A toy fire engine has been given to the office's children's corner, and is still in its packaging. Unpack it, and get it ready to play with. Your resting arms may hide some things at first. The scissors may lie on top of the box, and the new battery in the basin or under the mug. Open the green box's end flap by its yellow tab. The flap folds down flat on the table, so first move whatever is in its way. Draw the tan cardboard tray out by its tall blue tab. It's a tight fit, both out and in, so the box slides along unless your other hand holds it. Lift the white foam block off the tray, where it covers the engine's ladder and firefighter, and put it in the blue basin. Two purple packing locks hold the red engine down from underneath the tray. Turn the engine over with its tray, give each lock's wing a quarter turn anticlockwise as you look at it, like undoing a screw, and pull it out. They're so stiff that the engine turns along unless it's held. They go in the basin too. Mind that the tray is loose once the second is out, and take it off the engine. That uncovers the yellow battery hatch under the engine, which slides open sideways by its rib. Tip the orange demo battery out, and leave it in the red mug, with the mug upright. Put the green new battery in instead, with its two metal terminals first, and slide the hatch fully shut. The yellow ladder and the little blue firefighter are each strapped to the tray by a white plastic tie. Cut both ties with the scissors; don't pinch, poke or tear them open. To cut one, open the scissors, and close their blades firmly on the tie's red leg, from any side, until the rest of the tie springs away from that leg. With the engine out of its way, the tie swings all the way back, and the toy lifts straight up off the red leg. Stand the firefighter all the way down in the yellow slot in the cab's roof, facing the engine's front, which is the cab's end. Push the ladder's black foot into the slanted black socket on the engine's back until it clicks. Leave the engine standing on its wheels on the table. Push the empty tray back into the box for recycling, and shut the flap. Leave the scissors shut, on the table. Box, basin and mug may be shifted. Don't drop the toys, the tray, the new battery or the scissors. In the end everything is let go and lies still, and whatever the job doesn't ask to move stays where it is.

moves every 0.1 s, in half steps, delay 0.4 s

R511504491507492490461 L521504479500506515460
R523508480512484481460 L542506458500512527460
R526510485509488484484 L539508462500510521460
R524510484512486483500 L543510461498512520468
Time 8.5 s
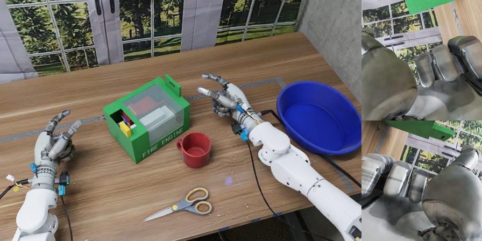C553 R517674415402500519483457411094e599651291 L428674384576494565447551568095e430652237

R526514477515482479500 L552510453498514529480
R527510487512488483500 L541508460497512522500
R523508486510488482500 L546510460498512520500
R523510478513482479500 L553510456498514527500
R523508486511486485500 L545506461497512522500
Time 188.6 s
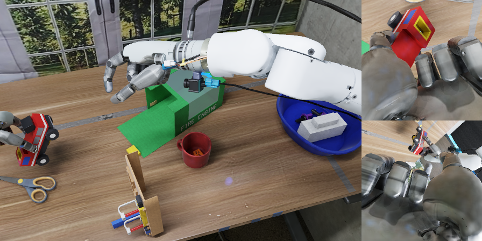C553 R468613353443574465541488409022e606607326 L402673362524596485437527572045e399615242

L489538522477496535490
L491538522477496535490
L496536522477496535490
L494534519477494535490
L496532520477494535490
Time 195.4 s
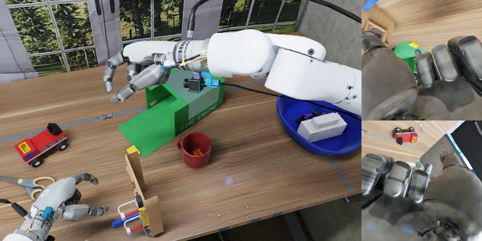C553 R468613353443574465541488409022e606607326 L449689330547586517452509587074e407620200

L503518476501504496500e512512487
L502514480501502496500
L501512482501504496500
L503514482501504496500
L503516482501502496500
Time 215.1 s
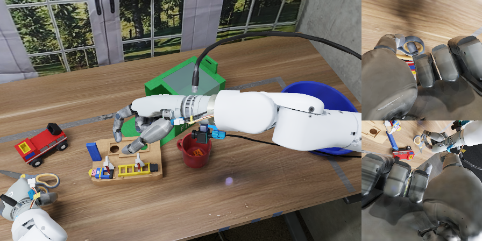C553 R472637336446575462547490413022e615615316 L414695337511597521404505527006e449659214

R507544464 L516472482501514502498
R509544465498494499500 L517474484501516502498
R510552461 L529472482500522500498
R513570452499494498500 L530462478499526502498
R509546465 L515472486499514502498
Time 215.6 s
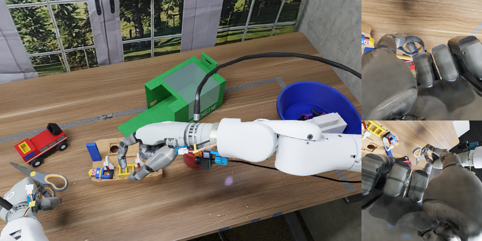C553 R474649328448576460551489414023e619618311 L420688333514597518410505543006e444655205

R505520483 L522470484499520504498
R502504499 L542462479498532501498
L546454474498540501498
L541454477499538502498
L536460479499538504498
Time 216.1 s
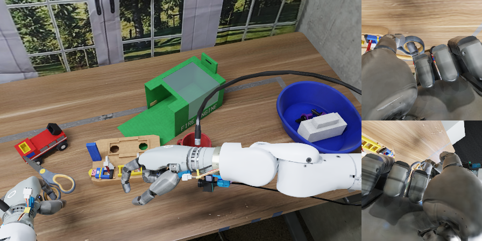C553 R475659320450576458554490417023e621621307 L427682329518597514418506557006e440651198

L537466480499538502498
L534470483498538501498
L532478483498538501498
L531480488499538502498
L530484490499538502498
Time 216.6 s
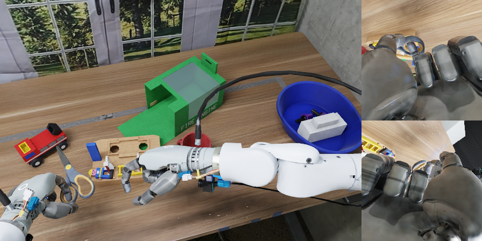C553 R475659320450576458554490417023e621621307 L440673323523597506442509581006e432644194

L527490494498538501498
L525494495498536501498
L513498500499522502498
L513502500500522500498
L518506497500524500498
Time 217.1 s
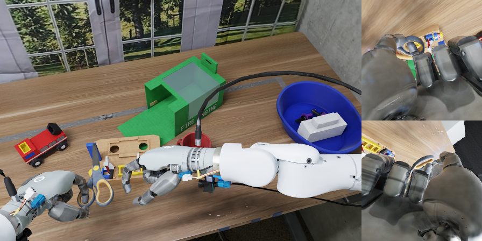C553 R475659320450576458554489417023e621621307 L450668319524597494476512596006e423640198

L516506496500524500498
L511504497498514499498e480486517
L507506498498514501498e480486519
L511508499500518500498
L513510498500520500498
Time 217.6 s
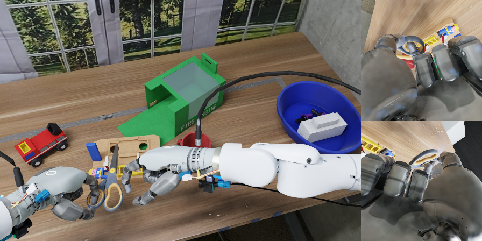C553 R475659320450576458554489417023e621621307 L454669318523597489497512599006e417637205

L513510500500520500498
L509506499500512500498
hold
hold
hold
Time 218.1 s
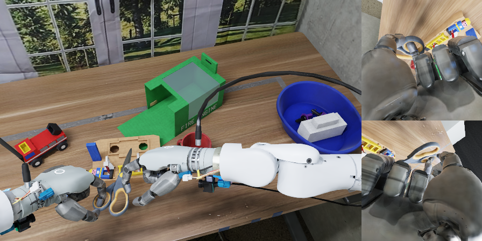C553 R475659320450576458554489417023e621621307 L456670317521597485510513599006e413635209

hold
R490518491500500500495
R482534482500500500495
R482538478
R484532483
R487526488
R489522488
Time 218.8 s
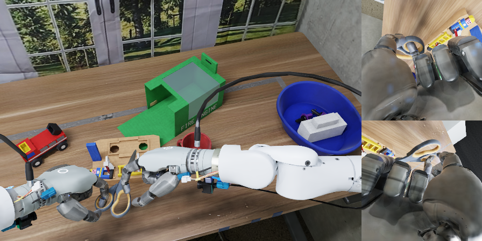C553 R474661319450576459554491416021e620622306 L457671317521597485513513598006e412634211

R492516491
R492512493
R491512495
R491514495
R494514494
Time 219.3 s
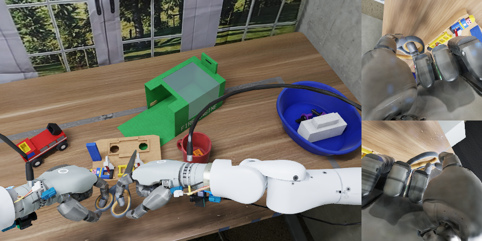C553 R471667315450576458554490417020e617628306 L457671317521597485513513598005e412634211

R494512494
R495508496
R498504501
hold
hold
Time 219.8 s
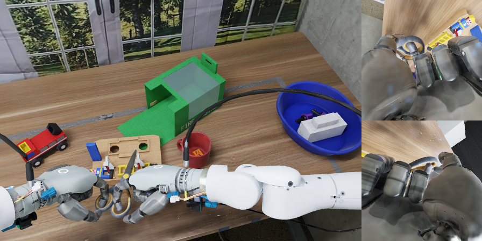C553 R469670313450576458554490417020e615630305 L457671317521597485513513598005e412634211

hold
hold
R498500499500500500482
R498498499500500500482
hold
hold
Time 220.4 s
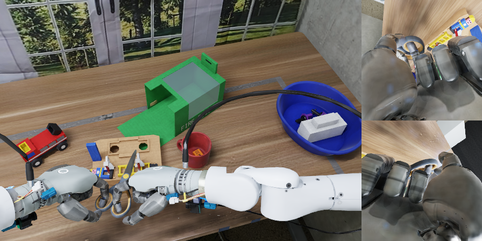C553 R469671313450576458554489417020e615630305 L457671317521597485513513598005e412634211

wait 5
R504504495495494503500 L492504498494506500498
R505506489490488505500 L485508493487512500498
R507508492488486507500 L482510497485514500498
R508510494486486506500 L482510497485514500498
R505508497493492504500 L487506500489510501498e472468529
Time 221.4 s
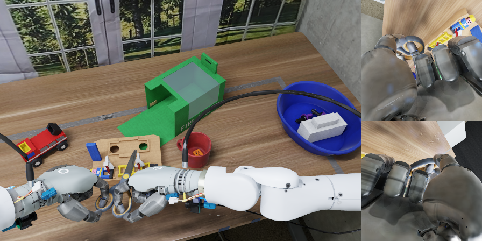C553 R469671313451576457555489417004e615631305 L457671317521596484514514598005e412634212

R504506499494494505500 L489504501491508501498e473464527
R506506495490492505500 L488506498489510501498
R506510495491492503500 L489508497490510499498
R505510497493492504500 L488506498492508500498e482476530
R506510495491490503500 L488506498489510501498e480470532
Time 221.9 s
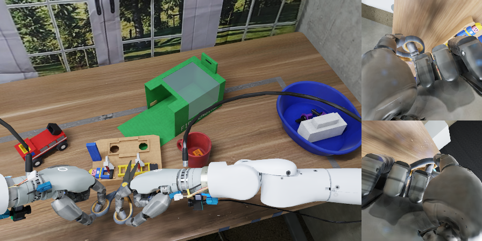C553 R470672311452569445563484424004e616630305 L454673315518594471524524594005e406629220

R506510495491492503500 L488506498489510501498
R504508499495496503500 L491502501496506501498
R501506502 L495500503
R501504502
R501504502
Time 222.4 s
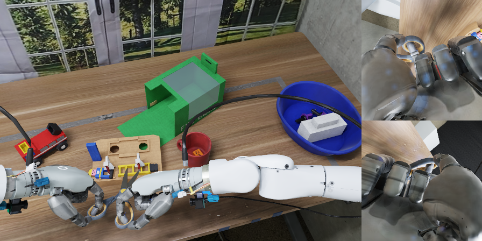C553 R472673308455561435571480432004e615630305 L451674313515590460532534588005e402623227

R502504501
R502504501
R501504502
R501504502
R502504501
R502504501
R501504502
R502504501
R502504501
R504516514 L504512514
R507528525 L507522525
R509528532 L507522531e501502532
R508522534 L507516531e496494532
R508516536 L507512533
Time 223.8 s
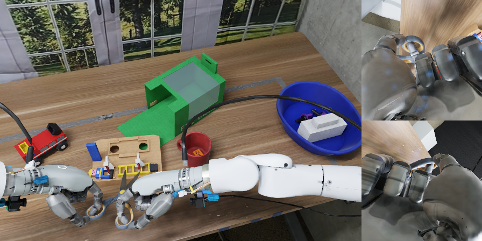C553 R472674309455561435571480433004e614631305 L450675314515590460533534588005e402623230

R508516534 L508510534
R506512523 L506506521
R503508518501504498500 L506504514500498500498e495488511
R501508517501506496500 L508504515500496500498e492484506
R495506511499510496500 L510500507501492502498
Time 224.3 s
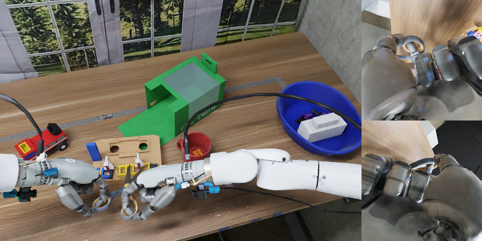C553 R473679316455561434571480433004e612632306 L452680321515590460533534588005e403625236

R491502503499514496500 L513498498501490504498
R490500497498516493500 L514498490501488504498
R491500495498516493500 L514498490501488504498
R489500495500516494500 L514498490501488504498
R489500495499516496500 L514498490501490504498
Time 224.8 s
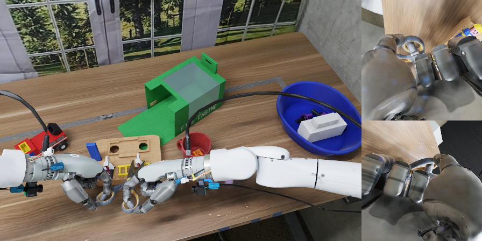C553 R472680320452562438566478428004e612632306 L454681325515591461527534590005e402623237

R495500496499510498500 L509498492501494502498
L512498493
L512498495
L511498497
L511498497
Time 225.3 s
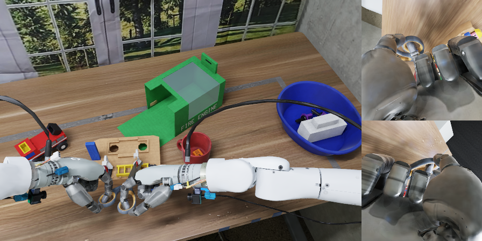C553 R470680319448564443555474421004e613632305 L455681324515592463517535592005e401621232

L511498497
L511498497
L511498497
L511498497
L511498497
L511498497
L511498497
L511498497
L511498497
L511498497
L511498497
L511498497
R504498501501494502500 L507498498501506496498
R508500502501488504500 L504498501500510494498
R511500503502484507500 L499498504500510494498
R513502506502484507500 L496500507499510496498
R512502502501486504500 L494500505499510496498
R510504501501486504500 L492502506499510496498
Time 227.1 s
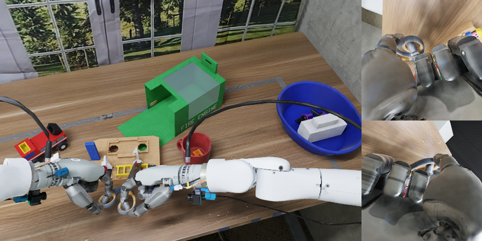C553 R470680319449563442557475422004e613632305 L455681323515592463519534592005e401621232

R505498485501490504500 L490498493499508498498
R499492468 L490494484499506498498
R496486457499496502500 L488488469
R496484453499494502500 L487484460498504499498
R484486455 L481482461
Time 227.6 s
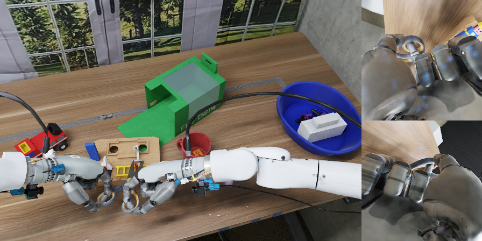C553 R473679319453561436568479430004e612632306 L454680324515591461528533590005e402623236

R477488459 L478484462500502500498
R459494471 L459490471
R443500481 L443496481
R441502488 L438498490
R450502493 L445498494
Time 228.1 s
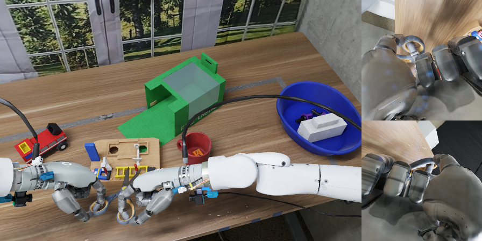C553 R471676311454561435570480432004e612632306 L451677317515590460532534588005e400619232

R459500496 L455496497
R477502499 L473496500
R484504499 L477498499
R482504499 L475500499
R482504499 L475500499
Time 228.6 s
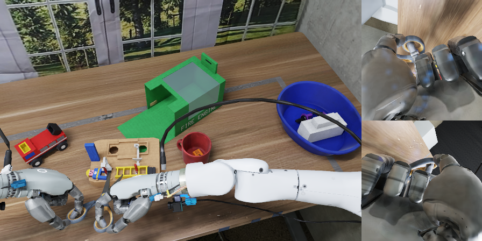C553 R457675307455561435570480432004e603638307 L437676312515590460533534588005e398615230

R485504500 L479500500
R485504500 L480500498
R487504500 L482500499
R488504498 L482500499
R488506498 L482500499
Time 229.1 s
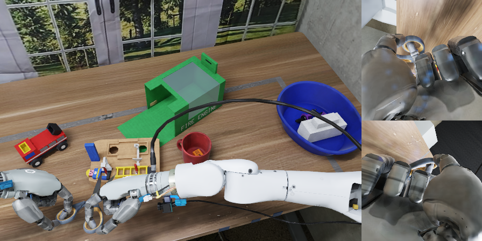C553 R453675307455561435571480432004e599640308 L433676312515590460533534588005e398614231

R494506500 L487500500
R499506502 L494500500
R501506502 L496500501
R501506502 L496500501
R501506502
